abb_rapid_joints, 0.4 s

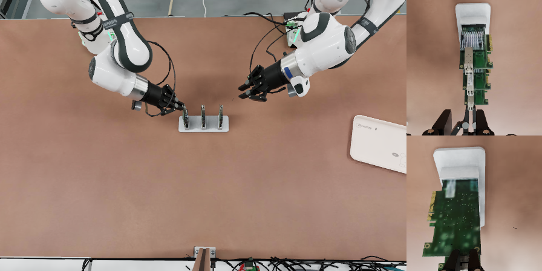R joints 76 17 -40 -130 89 139 57, 429 -87 164, 1 70 -72, -100 1 -1, 12. L joints 65 30 -100 -140 -16 156 -105, 432 148 278, 1 -67 -74, 100 -1 2, 28. Camera 862 25 1042, -33 -2 -94, 0 100 -2
T_ROB_R: MoveAbsJ [76.3,16.8,-39.9,-129.6,89.0,138.7,57.4], vmax, fine, tool0;
T_ROB_R: g_MoveTo 12.5;
T_ROB_L: MoveAbsJ [65.3,30.0,-100.1,-139.5,-16.1,156.3,-105.4], vmax, fine, tool0;
T_ROB_L: g_MoveTo 27.6;

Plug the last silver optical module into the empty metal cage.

T_ROB_R: MoveAbsJ [76.1,17.0,-39.9,-128.8,89.0,138.1,57.7], vmax, fine, tool0;
T_ROB_R: g_MoveTo 0.5;
